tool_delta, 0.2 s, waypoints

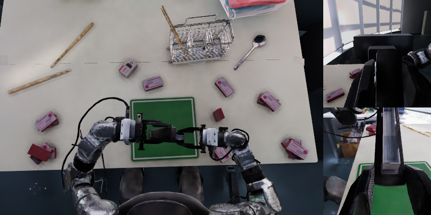R 66 749 62, -99 9 5, 5 -2 100, 33. L 20 600 62, 98 -20 -3, -3 2 -100, 28. Camera 863, 1 98 21, 100 -1 0

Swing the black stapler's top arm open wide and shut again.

R496505501502481498483 L473499500502480503488
